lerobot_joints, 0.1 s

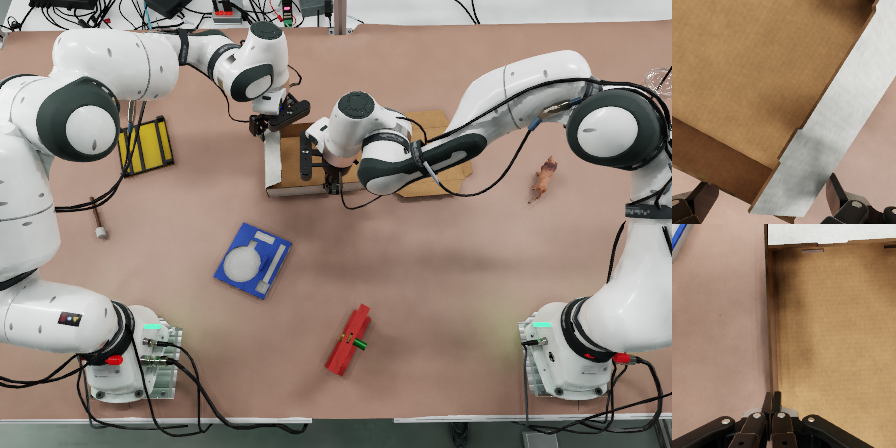R joints 12 52 47 -100 -45 141 -13, 387 47 48, -2 21 -98, 100 4 -1, 4. L joints -11 45 -25 -93 25 126 98, 565 201 36, -8 11 -99, -59 80 14, 89. Camera -91 14 1037, 34 1 -94, 0 -100 -1
{"right_j1.pos": 11.6, "right_j2.pos": 52.2, "right_j3.pos": 47.5, "right_j4.pos": -100.0, "right_j5.pos": -45.3, "right_j6.pos": 140.7, "right_j7.pos": -13.2, "right_grip.pos": 4, "left_j1.pos": -10.9, "left_j2.pos": 45.0, "left_j3.pos": -25.2, "left_j4.pos": -93.0, "left_j5.pos": 24.7, "left_j6.pos": 126.4, "left_j7.pos": 97.6, "left_grip.pos": 100}

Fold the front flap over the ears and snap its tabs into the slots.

{"right_j1.pos": 11.8, "right_j2.pos": 52.0, "right_j3.pos": 47.0, "right_j4.pos": -100.2, "right_j5.pos": -45.7, "right_j6.pos": 141.0, "right_j7.pos": -12.6, "right_grip.pos": 0, "left_j1.pos": -10.6, "left_j2.pos": 44.7, "left_j3.pos": -25.4, "left_j4.pos": -93.2, "left_j5.pos": 24.7, "left_j6.pos": 126.6, "left_j7.pos": 97.8, "left_grip.pos": 100}
